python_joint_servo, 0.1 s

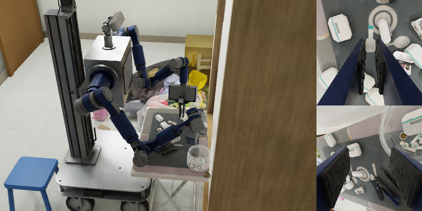R joints -58 80 89 -97 46 116 36, 463 -182 155, 11 51 -85, -22 -82 -53, 44. L joints -109 -128 125 -98 6 124 60, 378 41 122, 1 -29 -96, -98 18 -6, 10. Camera 409 -1560 1279, -8 82 -56, 99 10 0
right.servo_j([-1.008, 1.393, 1.561, -1.699, 0.805, 2.021, 0.624])
right.gripper.move(0.044)
left.servo_j([-1.902, -2.227, 2.177, -1.713, 0.107, 2.160, 1.039])
left.gripper.move(0.010)

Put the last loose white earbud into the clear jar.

right.servo_j([-1.010, 1.420, 1.571, -1.697, 0.845, 2.017, 0.608])
left.servo_j([-1.938, -2.242, 2.111, -1.704, 0.047, 2.119, 1.021])
left.gripper.move(0.000)
